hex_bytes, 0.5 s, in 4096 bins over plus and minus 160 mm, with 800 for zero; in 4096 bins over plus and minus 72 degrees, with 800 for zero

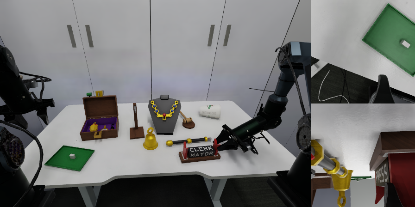R 263 448 448, -84 53 -12, 13 -1 -99, 32. L -392 283 383, -12 97 23, 90 1 44, 49. Camera 505, 0 48 88, 100 0 0

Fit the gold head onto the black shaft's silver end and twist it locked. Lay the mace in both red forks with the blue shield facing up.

80A7EB7E97FB8007FD83FB62AC6B187CC75E8D0905
